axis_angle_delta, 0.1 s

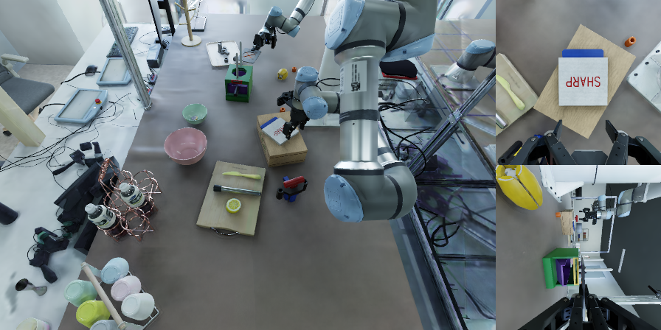R 389 -380 147, 35 94 1, 1 -1 100, 6. L 195 314 147, -1 0 -100, -74 -68 0, 88. Camera 397 1114 1000, 1 -59 -81, -100 -2 1

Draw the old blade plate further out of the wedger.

right position: -5.5 4.9 0.4; rotation: -0.03 -0.02 -1.00 15.4; gripper: 0.0
left position: -0.1 -0.1 0.1; rotation: -0.35 0.29 -0.89 0.3
